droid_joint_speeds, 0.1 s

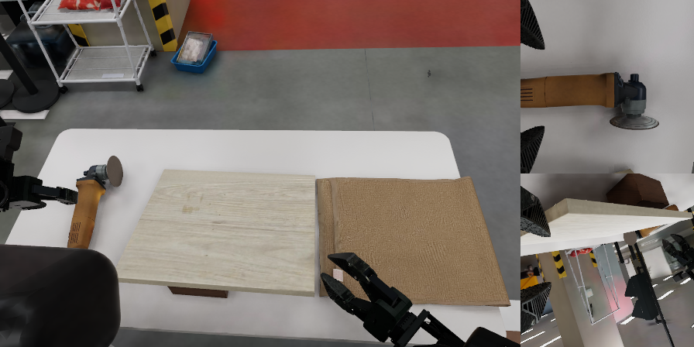R joints 30 -48 -10 -88 46 -57 -19, 335 -268 149, 67 74 -7, 29 -18 94, 55. L joints -28 43 -3 -84 99 86 48, 483 364 99, 34 -13 -93, 6 -98 16, 86. Camera 17 -207 886, 59 10 -80, 7 -100 -7

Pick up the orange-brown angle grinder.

[-0.87, -0.16, 0.51, 0.76, 1.04, -0.61, -0.85, 0.41, 0.01, -0.01, 0.01, 0.00, -0.01, 0.02, -0.03, 0.09]
